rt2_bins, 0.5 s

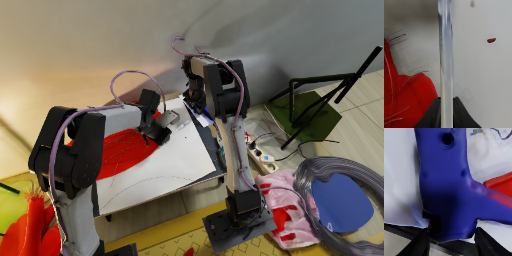R 456 -238 27, 2 -5 -100, -86 -52 1, 40. L 353 -72 29, 16 -39 -91, -87 -49 6, 10. Camera -110 -15 693, 57 -20 -80, -33 -94 1

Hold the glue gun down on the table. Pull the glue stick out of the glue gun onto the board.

0 128 129 128 128 128 128 255 128 128 129 128 127 129 255
